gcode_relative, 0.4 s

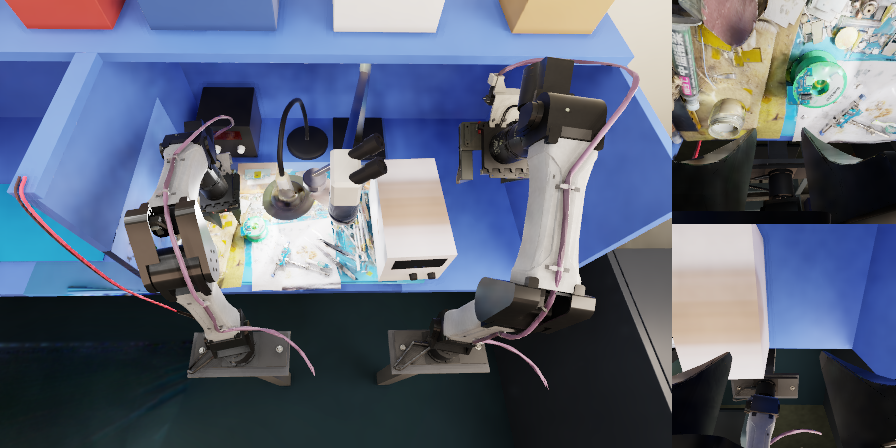R 278 -272 295, 46 1 -89, 1 -100 -1, 87. L 292 272 92, 6 -7 -100, 14 -99 8, 43. Camera -117 33 852, 46 -3 -89, -2 -100 2

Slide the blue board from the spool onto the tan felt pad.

T2 G91 G1 X2.1 Y-11.8 Z-10.5 A-0.5 B1.1 C-0.1 S42.1
